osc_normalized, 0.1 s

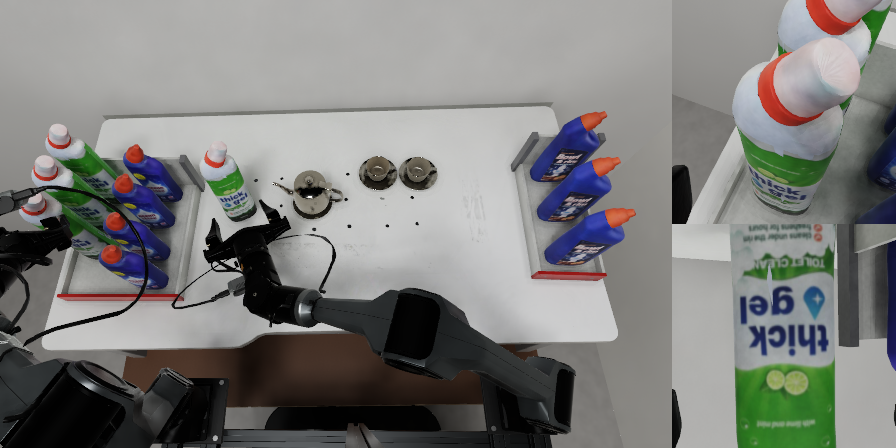R 339 212 143, 87 37 -34, -39 92 0, 91. L 269 527 254, 72 25 -64, 33 -94 1, 91. Camera -11 7 862, 41 2 -91, -2 -100 -3

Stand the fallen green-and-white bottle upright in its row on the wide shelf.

[0.003, -0.009, 0.001, 0.004, 0.009, -0.009, -0.84, 0.000, 0.000, 0.000, 0.000, 0.000, 0.000, -0.86]
